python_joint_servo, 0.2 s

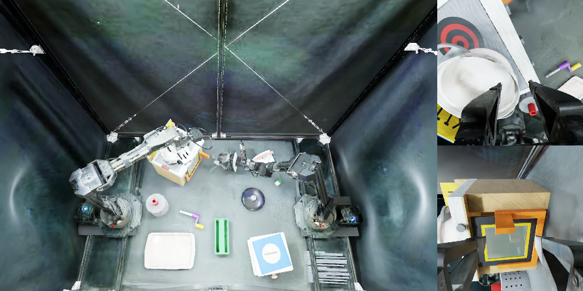R joints -38 30 31 -25 -58 102, 262 18 87, 27 95 -12, -4 -12 -99, 58. L joints 35 2 -1 0 89 -3, 209 175 222, 0 0 -100, -80 -60 0, 41. Camera -219 12 1231, 44 -1 -90, 1 -100 1
right.servo_j([-0.657, 0.530, 0.543, -0.432, -1.008, 1.782])
right.gripper.move(0.058)
left.servo_j([0.611, 0.038, -0.023, 0.000, 1.549, -0.046])
left.gripper.move(0.041)

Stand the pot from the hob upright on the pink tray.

right.servo_j([-0.654, 0.519, 0.542, -0.423, -1.009, 1.778])
right.gripper.move(0.057)
left.servo_j([0.611, 0.038, -0.022, 0.000, 1.548, -0.046])
left.gripper.move(0.000)
